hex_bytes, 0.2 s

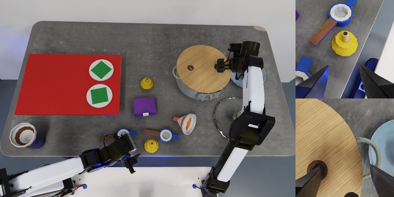R 394 842 516, -2 87 49, 100 1 2, 66. L -24 898 143, 56 77 29, 46 -1 -89, 43. Camera 993, 3 92 38, 100 -3 0

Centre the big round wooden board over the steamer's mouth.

7FC8047657EE7E181440986181785A7F780F81A851
